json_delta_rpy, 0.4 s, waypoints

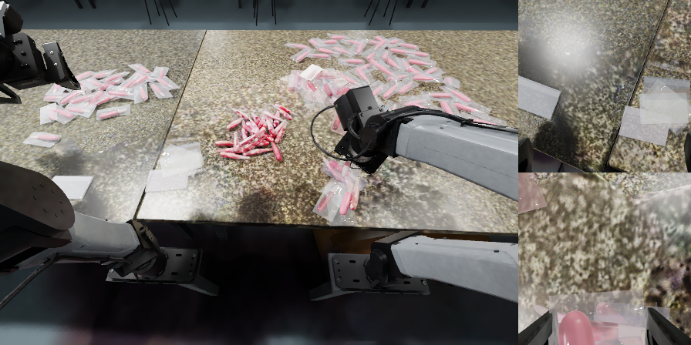R 271 -242 98, 49 -31 -81, -64 -76 -9, 56. L 233 406 314, 46 19 -87, 39 -92 1, 98. Camera -90 0 548, 55 3 -83, 4 -100 -2

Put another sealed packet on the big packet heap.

{"right": {"position": {"x": 5.9, "y": -0.4, "z": 10.0}, "rotation": {"roll": -0.4, "pitch": -1.5, "yaw": -0.5}, "grip": 0.53}}
